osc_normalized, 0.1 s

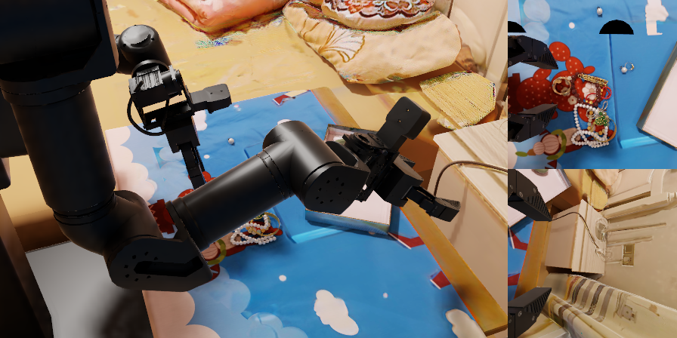R 586 -219 182, 80 16 -57, 18 -98 -2, 108. L 225 63 62, 20 -3 -98, -12 -99 0, 64. Camera 37 -816 904, 24 70 -67, 94 -33 0

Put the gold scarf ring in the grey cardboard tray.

[0.000, 0.000, 0.000, 0.000, 0.000, 0.000, -1.00, 0.037, -0.005, -0.040, -0.003, 0.002, 0.059, -0.07]
